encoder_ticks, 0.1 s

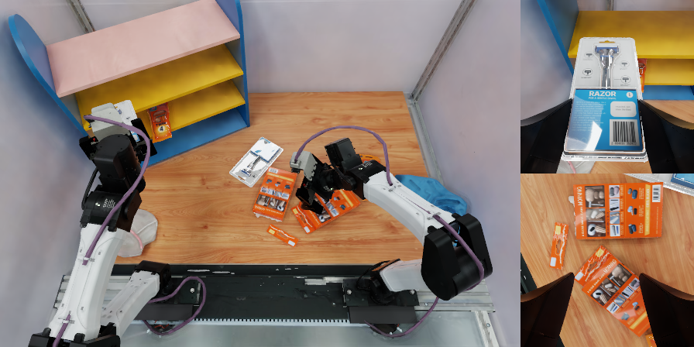R joints 26 78 53 -31 -28 -35, 257 -110 125, 22 64 -74, 94 -33 -1, 90. L joints -8 47 58 -23 -34 -7, 286 360 351, 87 45 -18, 46 -89 -1, 81. Camera -159 2 961, 50 3 -86, 1 -100 -3
2342,2939,2646,1696,1729,1645,90,1960,2582,2709,1783,1657,1969,81

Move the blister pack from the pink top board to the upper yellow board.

2342,2939,2646,1696,1729,1645,90,2069,2709,2762,1848,1775,1988,40
